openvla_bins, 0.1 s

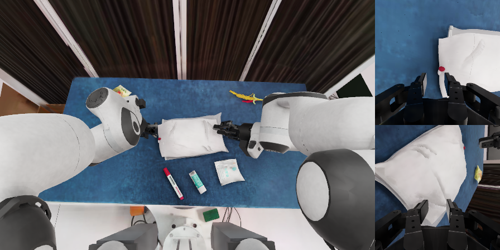R 134 20 854, -76 -8 64, -52 -50 -69, 32. L -154 40 826, 26 34 90, 96 -18 -21, 30. Camera 860, 1 -36 -93

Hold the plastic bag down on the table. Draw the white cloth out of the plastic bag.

128 128 128 128 128 128 97 129 128 128 128 128 128 90
